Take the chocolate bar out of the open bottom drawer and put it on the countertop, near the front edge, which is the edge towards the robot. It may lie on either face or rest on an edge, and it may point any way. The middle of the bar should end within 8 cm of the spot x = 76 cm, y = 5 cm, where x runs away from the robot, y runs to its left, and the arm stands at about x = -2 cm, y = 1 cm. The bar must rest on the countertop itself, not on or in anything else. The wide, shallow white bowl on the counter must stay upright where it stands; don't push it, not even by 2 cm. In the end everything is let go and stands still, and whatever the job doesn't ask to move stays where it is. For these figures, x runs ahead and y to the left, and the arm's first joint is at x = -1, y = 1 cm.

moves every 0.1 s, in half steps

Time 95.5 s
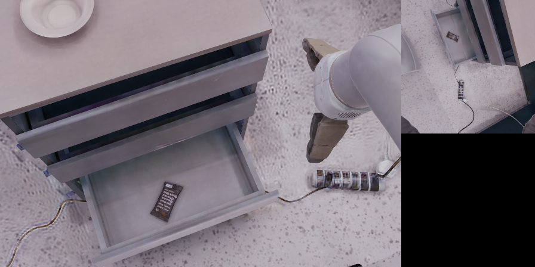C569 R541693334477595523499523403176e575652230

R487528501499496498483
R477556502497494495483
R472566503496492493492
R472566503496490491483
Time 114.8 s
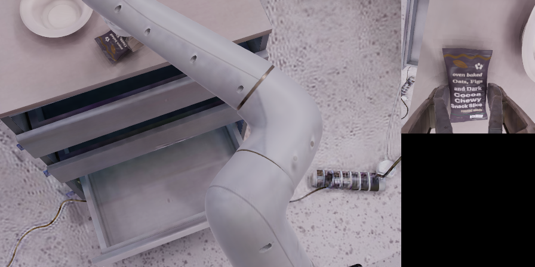C569 R460729390489597522560523424055e521674299

R500500500500500500527
R500500500500500500527
R500500500500500500521
hold
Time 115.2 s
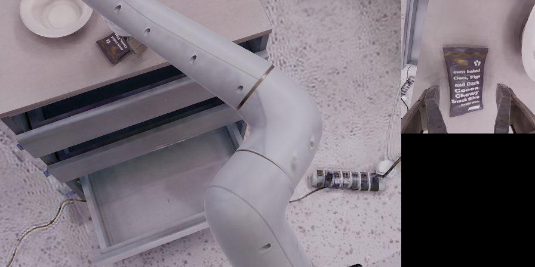C569 R460729390490597522560523423080e521674299

hold
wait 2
R501476496505500503500
R504454491511500505500
R523424483516500508500
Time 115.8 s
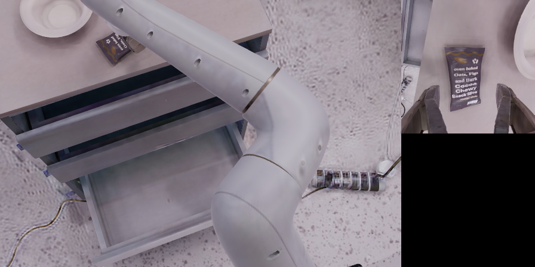C569 R460724389487596526560529425080e525670295

R543410476520500509500
R575412476520502509500
R593424477518500509500
R565456488511502505500
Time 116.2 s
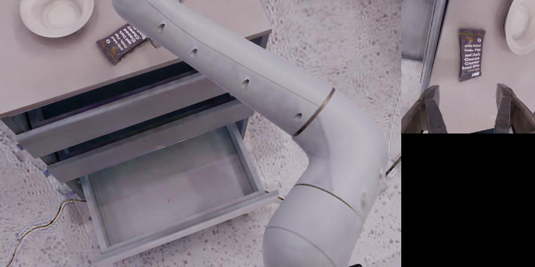C569 R473709385481591538558542430080e539662284

R528482497
hold
hold
hold
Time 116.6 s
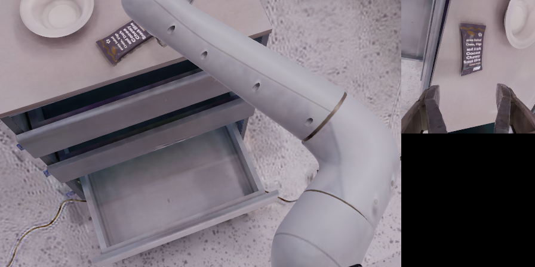C569 R475708384481590539557542430080e542661282

hold
hold
hold
hold
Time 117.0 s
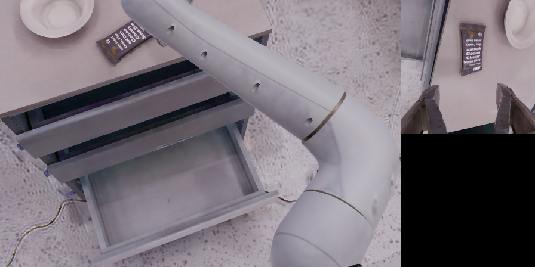C569 R475708384481590539557542430080e542661282

hold
hold
hold
hold
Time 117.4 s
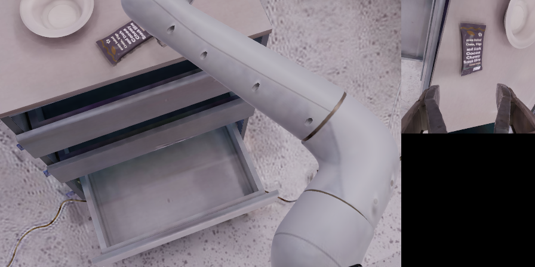C569 R475708384481590539557542430080e542661282

done
